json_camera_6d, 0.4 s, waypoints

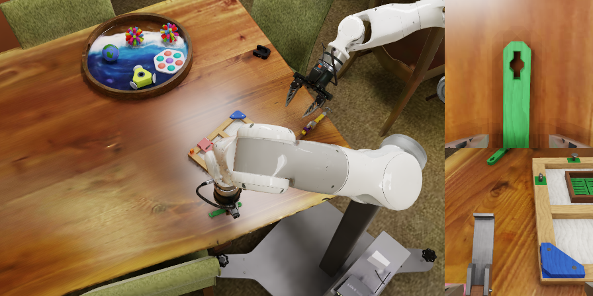R 242 -127 1335, -58 80 14, -73 -59 35, 63. L 12 184 1263, 1 51 86, 37 79 -48, 32. Camera 1204, 0 -51 -86
{"right": {"position": [0.242, -0.127, 1.335], "rotation": [-0.364, -0.098, -0.926, -0.731, -0.587, 0.349], "gripper": 0.063}, "left": {"position": [0.012, 0.184, 1.263], "rotation": [0.929, -0.322, 0.184, 0.371, 0.794, -0.481], "gripper": 0.032}}

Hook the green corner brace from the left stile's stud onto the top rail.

{"right": {"position": [0.242, -0.127, 1.335], "rotation": [-0.364, -0.098, -0.926, -0.731, -0.586, 0.349], "gripper": 0.064}, "left": {"position": [0.011, 0.189, 1.274], "rotation": [0.929, -0.322, 0.185, 0.371, 0.795, -0.479], "gripper": 0.032}}
